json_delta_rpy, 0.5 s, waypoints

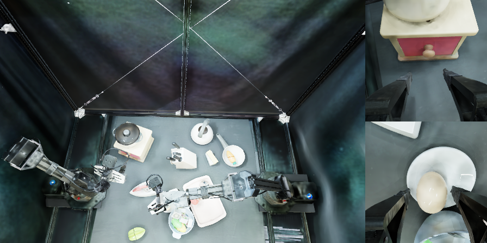R -70 70 27, 3 3 -100, 53 -85 -1, 57. L 108 298 95, 74 -26 -62, -32 -95 1, 45. Camera -211 10 1227, 44 -1 -90, 2 -100 2

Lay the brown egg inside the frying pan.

{"right": {"position": {"x": -0.3, "y": -0.8, "z": -3.4}, "rotation": {"roll": -0.7, "pitch": 0.0, "yaw": -0.1}, "grip": 0.51}, "left": {"position": {"x": 0.0, "y": -0.1, "z": 0.1}, "rotation": {"roll": -0.1, "pitch": 0.0, "yaw": 0.0}}}
